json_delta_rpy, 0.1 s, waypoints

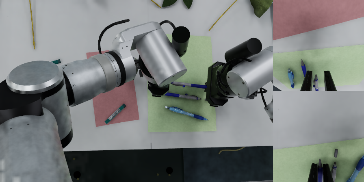R 276 -172 39, 0 0 -100, -99 11 0, 9. L 297 -25 51, -3 -27 -96, 99 -12 0, 21. Camera 142 201 860, 14 -19 -97, -1 -98 19

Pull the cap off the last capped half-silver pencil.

{"right": {"position": {"x": 1.8, "y": 4.2, "z": -3.4}, "rotation": {"roll": 0.2, "pitch": 0.0, "yaw": 0.0}, "grip": 0.07}, "left": {"position": {"x": -0.2, "y": -1.7, "z": -4.9}, "rotation": {"roll": 0.9, "pitch": 0.1, "yaw": -0.1}, "grip": 0.25}}
